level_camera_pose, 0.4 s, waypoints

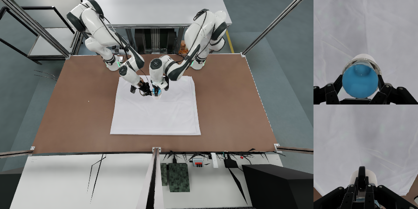R -69 837 402, 44 90 -2, 6 -1 100, 18. L -7 803 399, 0 100 0, -6 1 -100, 78. Camera 1034, -1 95 32, 100 1 0
R483709350544590498506499600018 L498701350500600500494501400078

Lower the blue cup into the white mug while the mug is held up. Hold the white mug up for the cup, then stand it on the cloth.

R483709350544590498506499600000 L498701349500600500494500400089
